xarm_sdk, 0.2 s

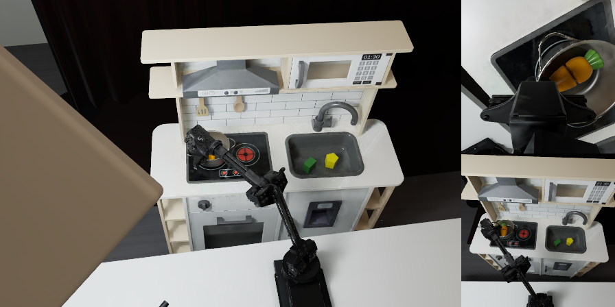R 342 250 110, 9 -9 -99, 86 -49 12, 6. Camera -505 271 1289, 59 -7 -80, -12 -99 0
arm.set_servo_cartesian([342.4, 250.4, 110.0, 173.2, 1.8, 60.0])
arm.set_gripper_position(104)

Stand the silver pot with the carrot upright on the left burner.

arm.set_servo_cartesian([342.2, 252.7, 100.1, 173.4, 0.6, 59.3])
arm.set_gripper_position(0)
